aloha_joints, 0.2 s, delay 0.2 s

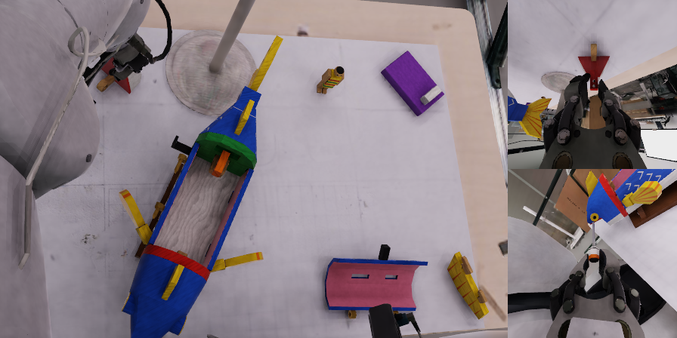R joints -98 -40 28 -90 -49 -31 -28, 94 -44 119, 29 94 -16, 65 -32 -69, 18. L joints 11 -86 50 -32 158 16 28, 535 143 67, 19 -18 -96, 69 72 0, 14. Camera 147 199 852, 26 -28 -92, -8 -96 27
[0.196, -1.497, 0.869, -0.564, 2.763, 0.282, 0.484, 0.11, -1.706, -0.699, 0.494, -1.563, -0.859, -0.545, -0.497, 0.15]

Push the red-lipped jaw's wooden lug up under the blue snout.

[0.093, -1.432, 0.863, -0.738, 2.751, 0.230, 0.490, 0.00, -1.706, -0.699, 0.494, -1.563, -0.859, -0.545, -0.497, 0.00]
